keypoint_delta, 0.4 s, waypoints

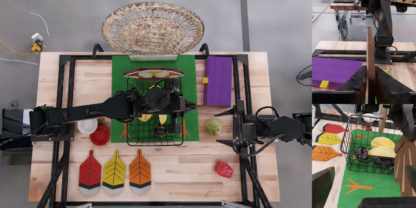R 217 614 1, -88 48 0, -8 -13 99, 79. L 128 614 74, 92 39 2, 2 1 -100, 6. Camera 920, 1 99 13, 100 -1 0

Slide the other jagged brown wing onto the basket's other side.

R500500500500501496500499504 L499512500500500505501500493
